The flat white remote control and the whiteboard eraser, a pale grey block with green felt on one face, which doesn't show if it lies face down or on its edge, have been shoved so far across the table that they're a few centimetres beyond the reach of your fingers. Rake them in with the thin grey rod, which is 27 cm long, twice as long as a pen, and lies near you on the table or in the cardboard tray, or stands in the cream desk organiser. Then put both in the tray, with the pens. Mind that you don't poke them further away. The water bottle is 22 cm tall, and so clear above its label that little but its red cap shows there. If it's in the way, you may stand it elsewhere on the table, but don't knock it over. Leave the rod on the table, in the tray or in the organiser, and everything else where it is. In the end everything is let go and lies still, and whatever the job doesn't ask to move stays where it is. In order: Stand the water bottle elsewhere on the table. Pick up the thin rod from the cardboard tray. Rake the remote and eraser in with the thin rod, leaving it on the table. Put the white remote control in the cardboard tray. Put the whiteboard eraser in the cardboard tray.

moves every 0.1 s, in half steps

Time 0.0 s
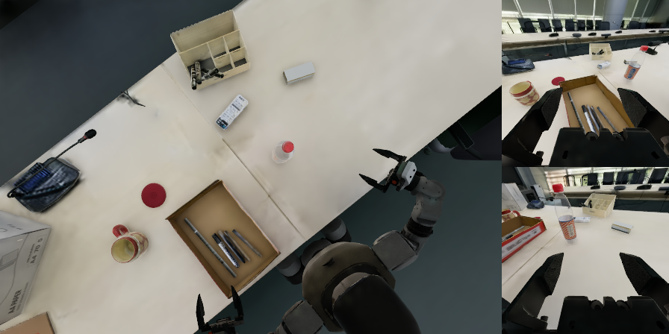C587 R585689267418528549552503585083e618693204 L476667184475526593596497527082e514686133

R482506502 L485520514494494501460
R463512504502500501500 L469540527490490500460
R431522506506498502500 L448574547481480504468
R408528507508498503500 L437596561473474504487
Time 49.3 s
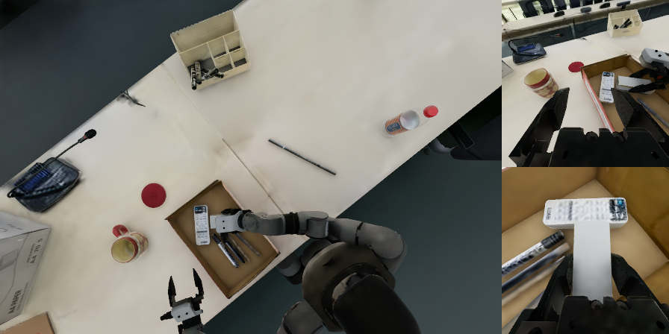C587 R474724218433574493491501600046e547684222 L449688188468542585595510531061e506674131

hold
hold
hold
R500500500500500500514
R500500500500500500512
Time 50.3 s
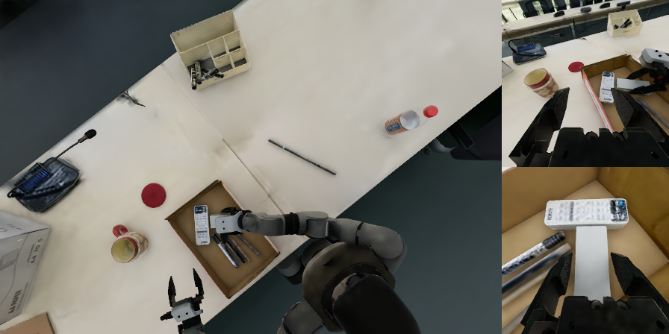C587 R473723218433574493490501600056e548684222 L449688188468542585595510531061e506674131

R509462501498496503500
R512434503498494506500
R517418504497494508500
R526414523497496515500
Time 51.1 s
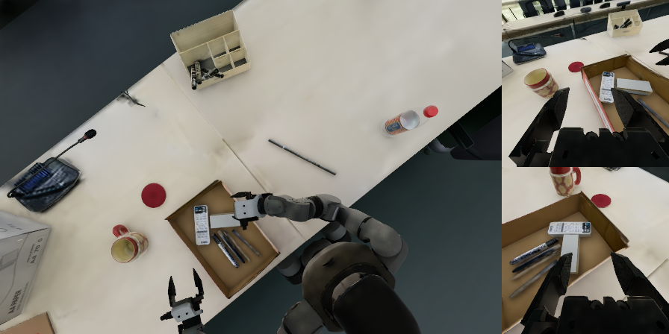C587 R486701234419558493491498600056e559690234 L449688188468542585595510531061e506674131

R587422579501502537500
R572432557501500530500
R557448544501502523500
R529468522500502514500
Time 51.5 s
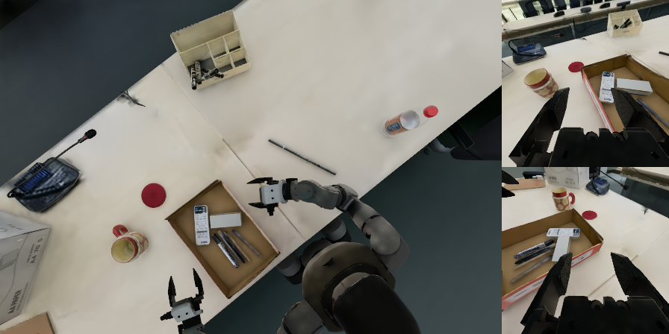C587 R497691243411545495492496600056e571692240 L449688188468542585595510531061e506674131

R513484513500502507500
R504494508
R503496507
R502498508
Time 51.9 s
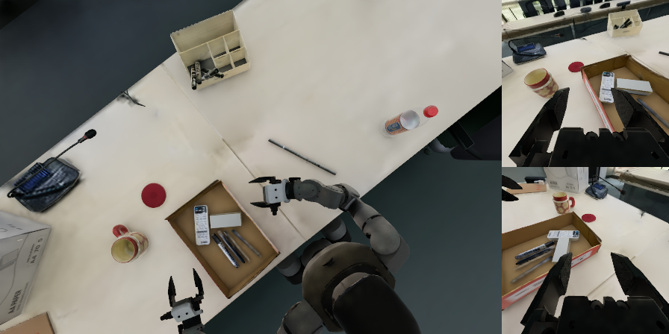C587 R498690243410543495492496600056e572693241 L449688188468542585595510531061e506674131

R502500508
R501500506
R501500506
hold
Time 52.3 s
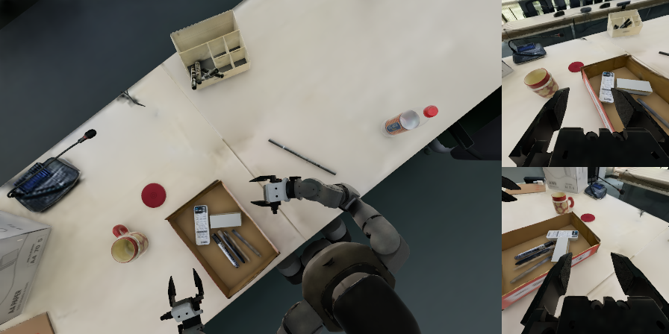C587 R498690244410543495493496600056e572693241 L449688188468542585595510531061e506674131

hold
hold
hold
hold
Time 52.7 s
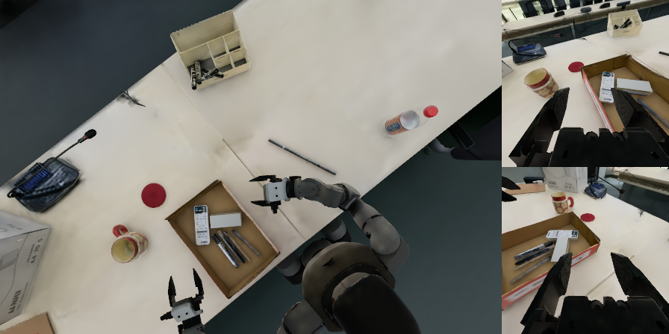C587 R498690244410543495493496600056e572693241 L449688188468542585595510531061e506674131

hold
hold
hold
hold
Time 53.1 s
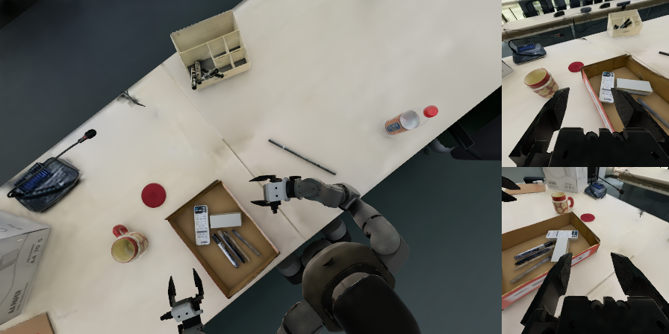C587 R498690244410543495493496600056e572693241 L449688188468542585595510531061e506674131

hold
hold
hold
hold
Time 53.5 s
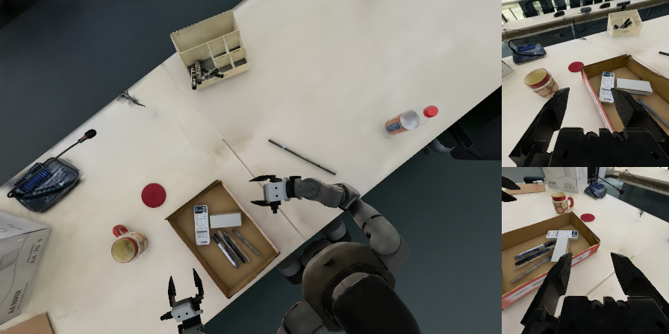C587 R498690244410543495493496600056e572693241 L449688188468542585595510531061e506674131

done
